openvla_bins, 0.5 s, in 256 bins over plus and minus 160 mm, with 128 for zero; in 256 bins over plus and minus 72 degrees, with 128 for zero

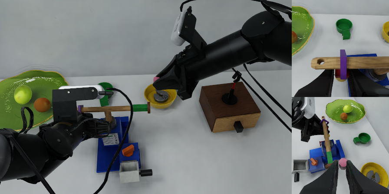R 30 -35 523, -76 30 58, 22 -72 66, 12. L -146 54 575, 2 -14 99, 100 -5 -3, 20. Camera 540, -3 -69 -72

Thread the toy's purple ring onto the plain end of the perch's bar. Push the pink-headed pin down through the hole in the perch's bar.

128 128 128 128 128 128 16 128 127 128 128 128 127 86
